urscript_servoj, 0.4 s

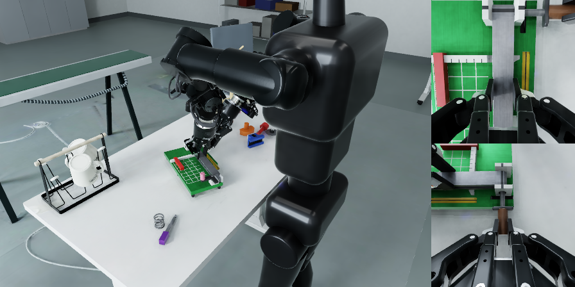R joints 78 -18 -36 69 91 2 -11, 416 -93 52, 29 54 -79, 88 -47 0, 16. L joints -92 -2 35 -74 28 -16 30, 371 25 56, 25 -13 -96, -46 -89 0, 27. Camera -257 801 704, 50 -69 -52, -81 -59 0
servoj([1.3570, -0.3226, -0.6250, 1.2019, 1.5837, 0.0379, -0.1891]) # right
rq_move(209) # right
servoj([-1.6089, -0.0350, 0.6142, -1.2981, 0.4901, -0.2744, 0.5149]) # left
rq_move(177) # left

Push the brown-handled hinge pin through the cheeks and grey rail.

servoj([1.3601, -0.2972, -0.6147, 1.1784, 1.5975, 0.0183, -0.1931]) # right
rq_move(255) # right
